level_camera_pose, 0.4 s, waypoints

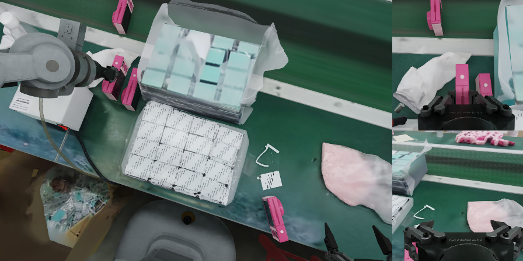R 333 587 -79, 4 58 81, 100 1 -6, 102. L -238 663 319, 9 92 39, 97 1 -25, 24. Camera 755, -1 98 22, 100 1 0
R583647230504558581600501494102 L440666330509592539597501475024

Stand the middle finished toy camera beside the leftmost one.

L445648346510591539597501475010
